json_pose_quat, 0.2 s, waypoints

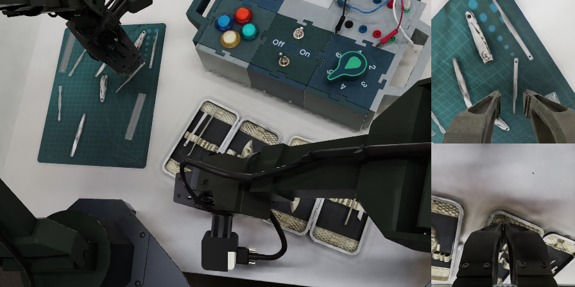R 112 106 15, 5 6 -100, 3 100 6, 0. L 351 318 37, -1 0 -100, -65 -76 0, 22. Camera -4 -1 712, 28 19 -94, 5 -98 -18
{"right": {"position": [0.112, 0.106, 0.015], "rotation": [0.027, 0.015, 0.999, 0.031], "gripper": 0.000}, "left": {"position": [0.351, 0.318, 0.037], "rotation": [0.000, 0.938, -0.345, -0.004], "gripper": 0.022}}

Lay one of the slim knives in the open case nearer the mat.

{"right": {"position": [0.111, 0.102, 0.009], "rotation": [0.026, 0.016, 0.999, 0.023]}, "left": {"position": [0.349, 0.319, 0.032], "rotation": [0.001, 0.939, -0.344, -0.003], "gripper": 0.023}}
